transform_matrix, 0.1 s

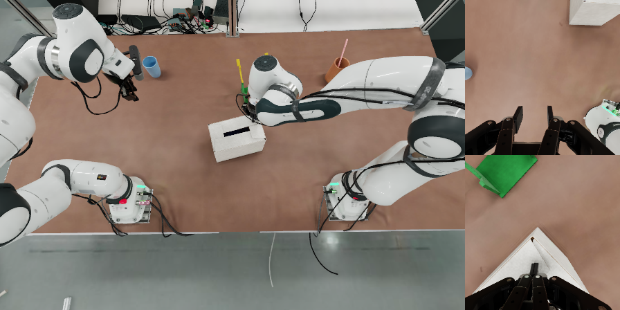R 292 -81 176, -2 1 -100, -51 -86 0, 0. L 337 406 328, 0 0 -100, -97 -26 0, 43. Camera -151 9 1051, 30 1 -95, -1 -100 -1
right matrix: 0.863 -0.505 -0.017 0.292 -0.505 -0.863 0.015 -0.081 -0.022 -0.004 -1.000 0.176; gripper: 0.000
left matrix: 0.260 -0.966 0.003 0.337 -0.966 -0.260 -0.004 0.406 0.005 -0.002 -1.000 0.328; gripper: 0.043

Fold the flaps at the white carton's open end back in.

right matrix: 0.858 -0.514 -0.002 0.286 -0.514 -0.858 -0.004 -0.074 0.000 0.005 -1.000 0.205
left matrix: 0.260 -0.966 0.003 0.337 -0.966 -0.260 -0.004 0.405 0.005 -0.002 -1.000 0.328
